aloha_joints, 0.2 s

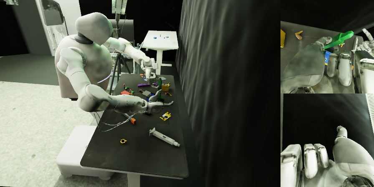R joints 72 -48 -9 85 2 -33 26, 571 -136 185, 55 83 11, -71 40 58, 95, tips -67 -41 197, -71 -154 195, -28 -80 96, -7 -84 89, 10 -90 78. L joints 71 -42 10 83 132 -44 4, 542 70 163, 84 -42 -34, -50 -84 -22, 15, tips -40 82 191, -40 105 191, -26 77 97, -6 79 93, 13 85 83. Camera 473 -1095 816, -6 84 -53, 100 7 0
[1.246, -0.733, 0.174, 1.441, 2.307, -0.767, 0.072, 0.15, -0.040, 0.082, 0.191, -0.040, 0.105, 0.191, -0.026, 0.077, 0.097, -0.006, 0.079, 0.093, 0.013, 0.085, 0.083, 1.251, -0.830, -0.155, 1.478, 0.039, -0.582, 0.460, 1.00, -0.067, -0.041, 0.197, -0.071, -0.154, 0.195, -0.028, -0.080, 0.096, -0.007, -0.084, 0.089, 0.010, -0.090, 0.078]

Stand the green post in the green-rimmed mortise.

[1.244, -0.732, 0.172, 1.449, 2.325, -0.756, 0.094, 0.00, -0.040, 0.082, 0.191, -0.040, 0.105, 0.191, -0.026, 0.077, 0.097, -0.006, 0.079, 0.093, 0.013, 0.085, 0.083, 1.251, -0.830, -0.155, 1.478, 0.039, -0.582, 0.460, 1.00, -0.067, -0.041, 0.197, -0.071, -0.154, 0.195, -0.028, -0.080, 0.096, -0.007, -0.084, 0.089, 0.010, -0.090, 0.078]
